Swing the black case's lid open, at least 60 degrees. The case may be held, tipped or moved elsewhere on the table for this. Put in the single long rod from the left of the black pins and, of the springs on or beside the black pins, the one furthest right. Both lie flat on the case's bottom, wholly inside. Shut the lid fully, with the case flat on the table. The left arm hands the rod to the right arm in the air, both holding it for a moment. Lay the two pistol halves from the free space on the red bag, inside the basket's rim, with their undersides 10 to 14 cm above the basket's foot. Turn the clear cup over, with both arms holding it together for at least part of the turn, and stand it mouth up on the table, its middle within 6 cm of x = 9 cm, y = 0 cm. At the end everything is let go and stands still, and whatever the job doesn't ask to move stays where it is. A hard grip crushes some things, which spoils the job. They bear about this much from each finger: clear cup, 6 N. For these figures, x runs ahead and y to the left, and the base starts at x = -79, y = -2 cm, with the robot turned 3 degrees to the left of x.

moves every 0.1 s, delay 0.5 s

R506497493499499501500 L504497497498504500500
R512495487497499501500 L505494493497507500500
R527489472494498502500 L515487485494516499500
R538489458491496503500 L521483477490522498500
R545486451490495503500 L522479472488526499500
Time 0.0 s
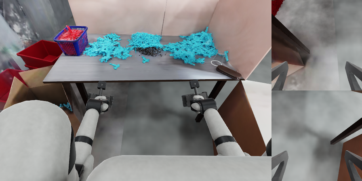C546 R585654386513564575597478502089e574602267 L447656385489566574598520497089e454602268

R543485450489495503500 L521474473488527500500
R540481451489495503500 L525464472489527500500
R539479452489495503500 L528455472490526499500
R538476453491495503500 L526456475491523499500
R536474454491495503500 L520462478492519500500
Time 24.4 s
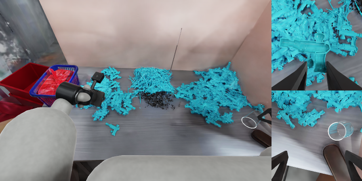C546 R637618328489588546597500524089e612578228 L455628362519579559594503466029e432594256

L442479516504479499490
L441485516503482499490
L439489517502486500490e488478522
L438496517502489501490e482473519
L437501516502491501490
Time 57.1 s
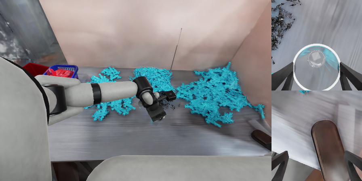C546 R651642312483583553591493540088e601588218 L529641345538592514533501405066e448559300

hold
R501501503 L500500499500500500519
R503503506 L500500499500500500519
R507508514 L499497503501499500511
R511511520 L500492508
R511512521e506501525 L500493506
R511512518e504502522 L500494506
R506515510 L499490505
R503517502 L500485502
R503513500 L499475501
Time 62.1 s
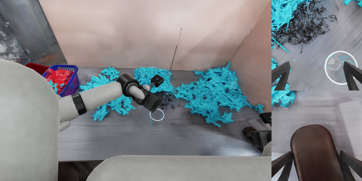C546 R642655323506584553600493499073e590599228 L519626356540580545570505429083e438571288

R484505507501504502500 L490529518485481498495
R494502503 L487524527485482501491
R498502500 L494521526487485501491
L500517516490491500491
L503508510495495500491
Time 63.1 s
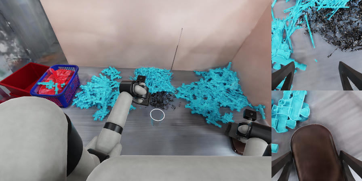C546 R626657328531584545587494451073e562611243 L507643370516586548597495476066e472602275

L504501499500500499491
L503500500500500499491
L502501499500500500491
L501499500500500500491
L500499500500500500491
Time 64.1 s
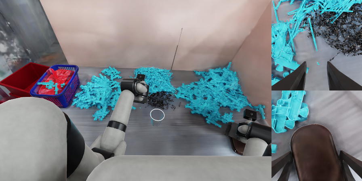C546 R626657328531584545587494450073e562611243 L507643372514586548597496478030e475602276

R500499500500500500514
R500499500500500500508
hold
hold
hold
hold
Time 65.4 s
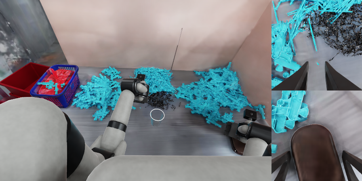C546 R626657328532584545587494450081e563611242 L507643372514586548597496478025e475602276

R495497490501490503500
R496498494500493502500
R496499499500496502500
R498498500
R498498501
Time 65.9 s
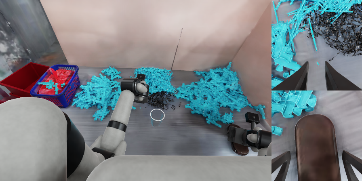C546 R624655323519584551595498468081e569609232 L507643372514586548597496478025e475602276

R498498501
R497499501
R497499501
R498499500
hold
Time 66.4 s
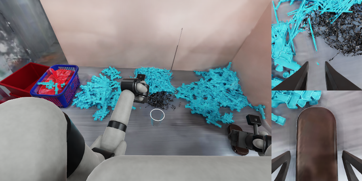C546 R624655320514584553597499475081e572608226 L507643372514586548597496478025e475602276

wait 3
R500499500500500500495
R500499500500500500495
R500499501501500500492
R500499500501500500492
R500499500500500500492
R500499500500500500492
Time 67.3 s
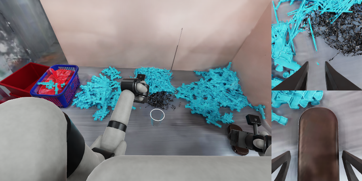C546 R623655321513584553597501476080e572608226 L507643372514586548597496478025e475602276

R500499501500500500492
R500499501500500500492
R500499500500500500495
R500500500500500500495
R500499500500500500506
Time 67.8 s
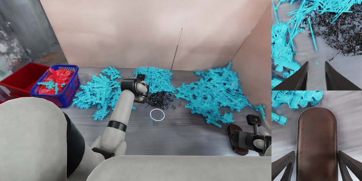C546 R623655320513584553597501476065e572608226 L507643372514586548597496478025e475602276

R500499500
hold
hold
R500499500500500501500
R500498500501500503500
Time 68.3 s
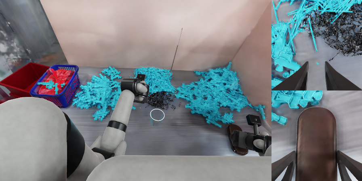C546 R623655320513584553597501476064e572608226 L507643372514586548597496478025e475602276

R500497500502500508500
R502496499502500510500
R502495499502501511500
R502495500503501512500
R502495500503500513500
R502494500503500512500
R503494500503500512500
R502494500503500512500
R504494500503500512500
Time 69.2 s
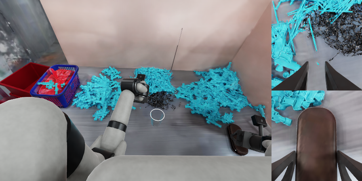C546 R623654320500582557596517476064e574607227 L507643372514586548597496478025e475602276

R503495501503500512500
R504495501503500512500
R503494501503500512500
R504494500503501512500
R504494501503501512500
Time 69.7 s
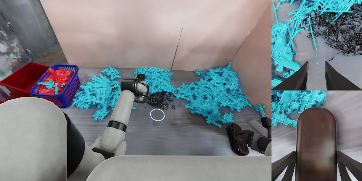C546 R624652320482577561589539478064e578606229 L507643372514586548597496478025e475602276

R504495501504500512500
R504494501504500512500
R505495500503500512500
R505495500503500512500e517490503
R505495501503500512500
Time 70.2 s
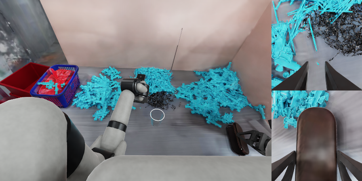C546 R625650319466567566578559481064e583604231 L507643372514586548597496478025e475602276

R505494501503500511500
R503495501504500512500
R503495502504499512500
R505496501504499511500
R505494502504500511500
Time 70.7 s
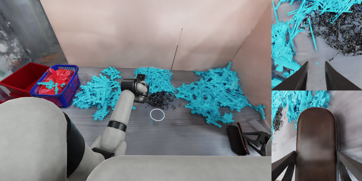C546 R627649319453554570563576484064e590600233 L507643372514586548597496478025e475602276

R505494502504500512500
R505495502504500512500
R505495502503500510500
R505495502503500508500e516485509
R504495503503500505500e514486505
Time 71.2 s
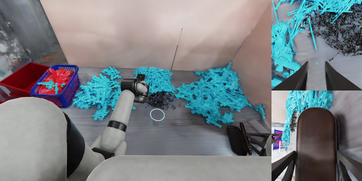C546 R628648318442538572545589489064e596596237 L507643372514586548597496478025e475602276

R505497501501500502500
R504498500
R503496502
R500497502
R500497502
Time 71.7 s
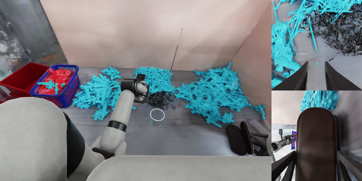C546 R629647318436521574526596495064e602591241 L507643372514586548597496478025e475602276

R500498501
R500498501
hold
hold
hold
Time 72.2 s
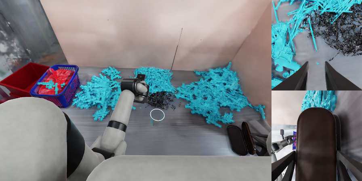C546 R630647318436521574526597495064e604590242 L507643372514586548597496478025e475601276

hold
L500503502
L500507505
L501516510
L503521515e509495508
L503520515e513495508
L505517514
L504512510
L501505509
L502499506e507499501
L502496504e507500499
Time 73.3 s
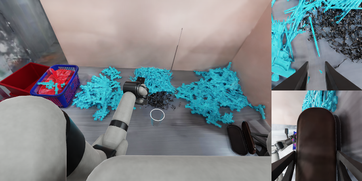C546 R630647318436521574526597495064e604590242 L507651375513587548598497478025e477600278

L503498501
L502501498
L501500499
hold
hold
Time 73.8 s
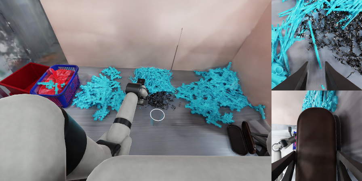C546 R630647318436521574526597495064e604590242 L508656379513586548597498478025e480599281

hold
L501500500500500499495
L501500501500500499495
L501501503500500500495
L502502504
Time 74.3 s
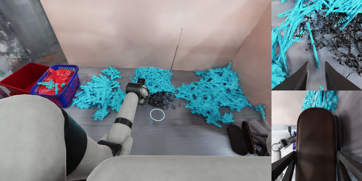C546 R630647318436521574526597495064e604590242 L508656379514586548597497478025e481599281

L501504505
L499502507
L500500505e507499500
L500500504e508500498
L502500501501500499495
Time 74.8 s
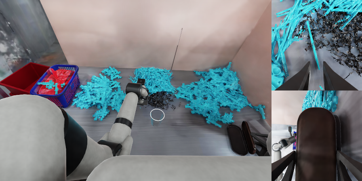C546 R630647318436521574526597495064e604590242 L508657379515587547597496478019e481599281

L501500500500500499495
L500500500500500500493
L501500500500500500495
L501499501501501500495
L500499500501500500495
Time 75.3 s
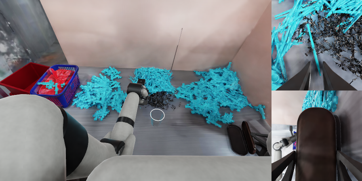C546 R630647318436521574526597495064e604590242 L508659381514587548597496478017e483598282

hold
hold
hold
hold
L500500500500500500506
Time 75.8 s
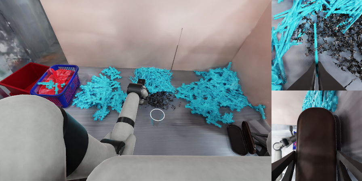C546 R630647318436521574526597495064e604590242 L509659381515586548597496478003e483598282

L500499500
L500497500
L499497500
L499496500
L499494501
L499493501
L499491501
L500492501
L500495501
L500498500
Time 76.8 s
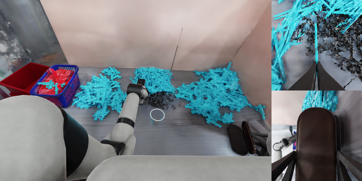C546 R630647318436521574526597495064e604590242 L509658381515586549597495478002e483598281

L500498500
hold
L500498500
L500497501
L500498501
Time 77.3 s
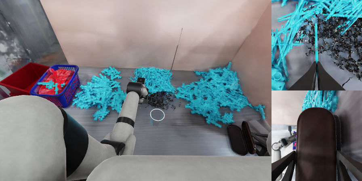C546 R630647318436521574526597495064e604590242 L508656381515586549597495478002e483598281

hold
R500499500500500500514 L500498500
R500499500500500500505 L500497500
L500494499
L500492498
R504500498e508491500 L500489499
R508500496e511488502 L500489497
R518492491 L501487496
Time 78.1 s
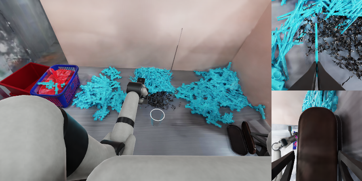C546 R630647318436520574526597495070e605589242 L508656381515586548597495478002e483598281

R521481490500500497500 L502486497
R513456495502498495500 L504486498499500499500
R503440499502497494500 L505486498499501497500
R478457510501497495500e495502476 L506485499500502491500
R459479520500498496500e484515487 L508485500500504486500e496501498
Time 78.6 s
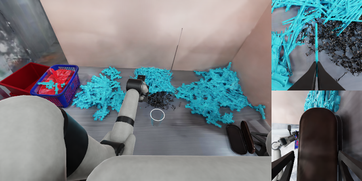C546 R631646318435519574524597496069e607587241 L508651381515586549597496478002e483599281

R445497525499498499495 L508488499499504484500
R446502528500500498495 L504489500499503485500
R445498534502500498492 L508490499499504485500
R444494537503499498495 L509489500499504485500
R444497536502499499492 L509486501500504484500
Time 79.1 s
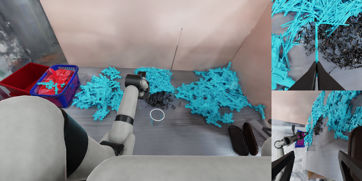C546 R631622321434521573534594504069e607585234 L512643379523585548596488475002e482599280

R445498536501500499492e466519522 L509484502500504484500
R446498536501500498492e468515521 L509485503500504484500
R446497535502500498500 L509486503500504484500
R447497536502500497492 L509485503500504484500
R446497537502500497492 L509487501500504485500
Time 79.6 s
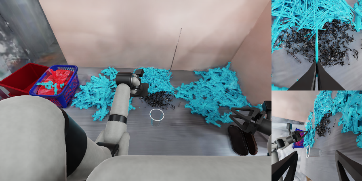C546 R602622337433523571537593505057e591600240 L516639379548576543588462470002e479599280

R447497537502500497493 L509487502500504485500e489496505
R447497537e481500518 L509487502500504485500e489495505
R448497536501500497492e485498518 L504489503500503488500
R449498535501500497492 L504490503500502489500
R455500533501501497493 L505491502500502491500
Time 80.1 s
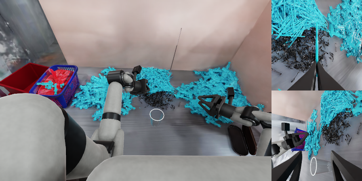C546 R573621355432523569540591508043e574607251 L520631379570560539572440465002e476599282

R458499529500500498500 L504492502500502493500
R474500520 L503493502500501495500
R485500514500501498500 L501495502501500496500
R495502507 L501496501
R500504502 L501497501
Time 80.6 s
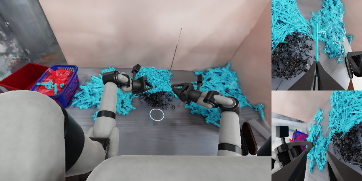C546 R544620373431524569543589512030e564607261 L524627379583545534555426462002e473597283

R501503500 L500497501
R501503501 L500497501
R501503501 L500498501
R501503500
R501502500
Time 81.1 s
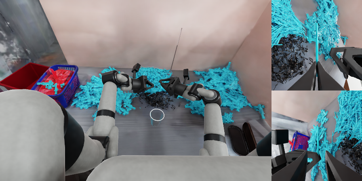C546 R533619381431524569544589513028e559606267 L525625380585540533551423461002e473597284

hold
hold
hold
R498501503
R495502505
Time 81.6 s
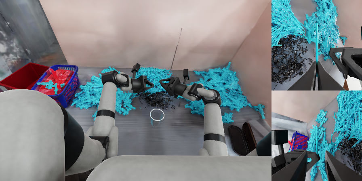C546 R534619381432524569545589513028e559606267 L525625380586539533550423461002e473597284

R488503511
R484502516
R483501516
R485500515
R489499511
R492497507
R497496504501499501495
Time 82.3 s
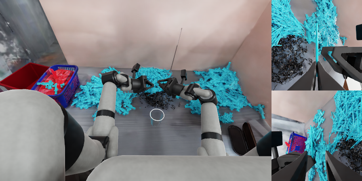C546 R531623384433527569546588511028e558605269 L525625380586539533550423461002e473597284

R498496501501499501495
R499496500501499501490
R500497500501499501490
R500497500501499501490
R500497500501500500493
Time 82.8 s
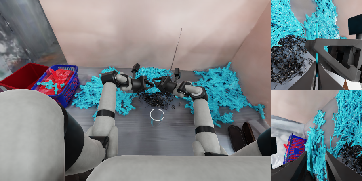C546 R526624389433526569546588511027e557603274 L525625380586539533550423461002e473597284

R500498500500500500494
R501499500500500500495 L500498500
hold
hold
hold
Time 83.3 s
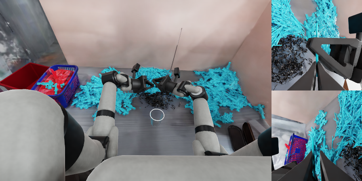C546 R525624389432525569545589512009e557603274 L525625380586539533550423461002e473597284

R500500500500500500505
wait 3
L500499500500500500518
L500499500500500500518
L500499500500500500511
R500498500
R500498500
R500498500
R500498501 L496498498
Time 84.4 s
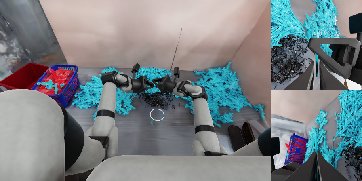C546 R525623389432525569545589512002e557603274 L525625380586539533550423461013e473597284

R500498501 L492495496
R503497498 L481491493
R505497495 L472491490
R511496489 L460494491
R516499483 L454497492
R532506472495501492500 L449499495
R542510464493501484500 L450499496
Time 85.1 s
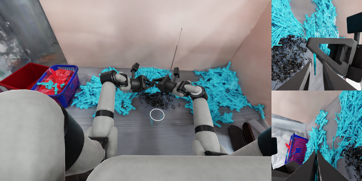C546 R525623389432525569545589513002e557603274 L523623379586539533550423461018e471597283

R548512461492502481500 L455497498e463487498
R549515460491502481500 L460497499e466486498
R548515459492501481500 L469500500
R548514459492501480500 L480499500
R548515459491502480500 L493498500
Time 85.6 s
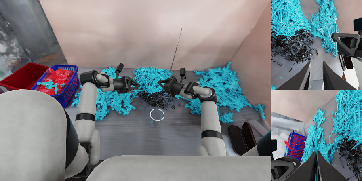C546 R533621382434530568551585512002e560605268 L502621376586538533549422462018e459597280

R548514459492502480500 L498498500
R548514459492501480500 L499498501
R549516459491501479500 L499499501
R550516459491502479500 L499498501
R551516459491502479500 L499498501e494495501
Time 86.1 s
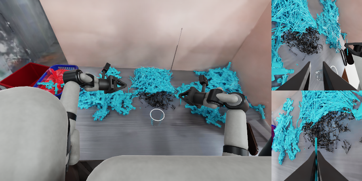C546 R559627362451559565577564499002e567608256 L488621375586539533550422462018e448593279

R551517459490501478500 Le493495501
R551518459490501477500 L496502501
R551517460491502477500e517488470
R551518461491502477500e514488470
R541515466492501481500
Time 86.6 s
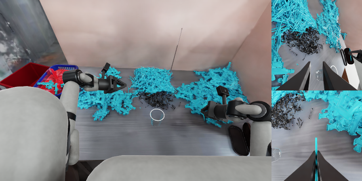C546 R583634343477579557594534490002e577607243 L488620375587538533549422461018e447593279

R535512471493501484500
R525507481496501489500
R518504487497501492500
R510502493498500495500
R505500497 Le495496501
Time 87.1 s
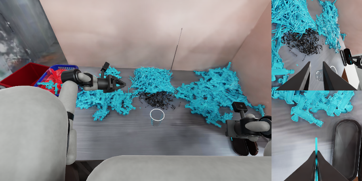C546 R608643323513589543599494484002e587602228 L487620376586538533550422461018e446592279

R503499499 Le496496501
R503499499
R503499499 L499498501
R503499499 L501497501
R502499499 L501498500
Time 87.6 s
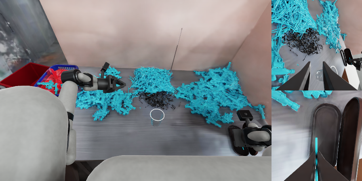C546 R617646316525589538597479485002e590599223 L487620376586538533550422461018e446592279

hold
hold
hold
R502502500
R504505501
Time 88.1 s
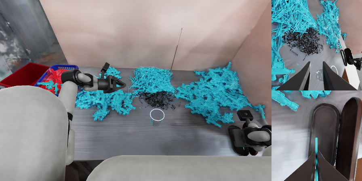C546 R617646316526589538597479485002e590599222 L487620376586539533550422461018e445591279

R508513504500501500500
R510518507
R508519507
R507514510e497503509
R502510509e494505507
R499507506
R497503505
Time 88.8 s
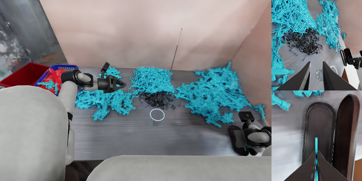C546 R621650316528589537596477483002e591598223 L487620376586538533550422461018e445591279

R498501504
R497500504501500502514
R498500503501500502510
R497499503501500502505
R497499502
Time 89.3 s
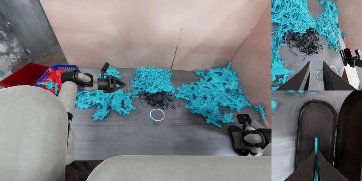C546 R624656318529589536596476483002e591599226 L487620376586539533550422461018e445591279

R497499502
R497499502
R498499502
R498499502
hold
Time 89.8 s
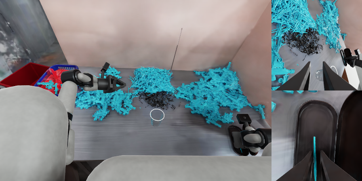C546 R625657318528589536596476483012e591599226 L487620376586539533550422461018e445591279

hold
hold
hold
R498495498
R497490496
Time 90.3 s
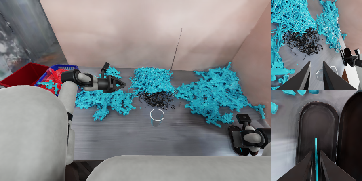C546 R624657319527589537596477483012e591599226 L487620376586539533550422461018e445591279

R491481493
R489474490
R473474507501492503508
R462476523504485507508
R456480534505481508505
R454482540505481508500
R454486542506481508500
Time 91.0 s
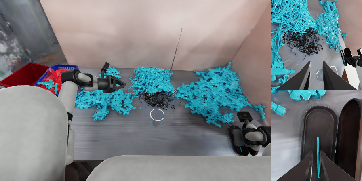C546 R621651318527589538596478484012e591599226 L487620376586539533550422461018e445591279

R458487543506483507500
R465494536502495504500
R470495533501507502500e477515538
R473496532500516501500
R473499530499519502500
